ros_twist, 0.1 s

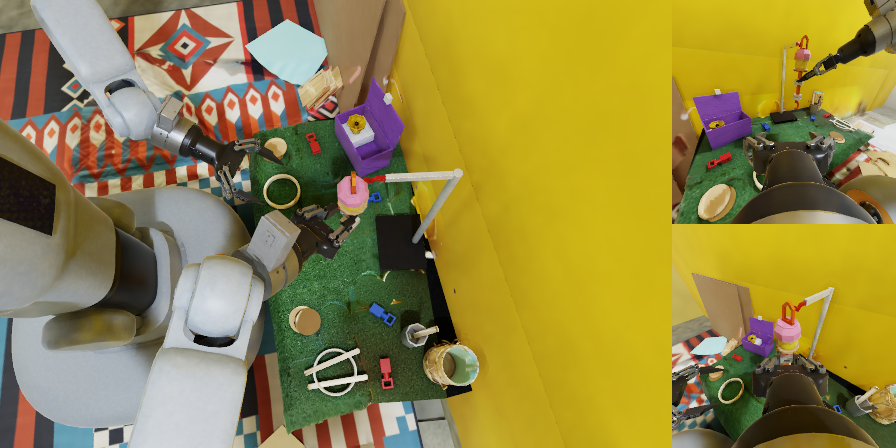R 492 -4 226, 64 49 -59, 61 -80 0, 28. L 364 125 129, 79 -49 -37, -50 -86 7, 99. Camera 422 -247 848, 7 34 -94, 98 -19 0

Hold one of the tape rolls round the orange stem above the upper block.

right_twist: {linear: {x: -0.008, y: 0.000, z: 0.003}, angular: {x: 0.00, y: 0.00, z: 0.00}}
right_gripper: {position: 0.015}
left_twist: {linear: {x: -0.072, y: 0.130, z: -0.168}, angular: {x: 0.05, y: -0.26, z: 0.33}}
left_gripper: {position: 0.102}
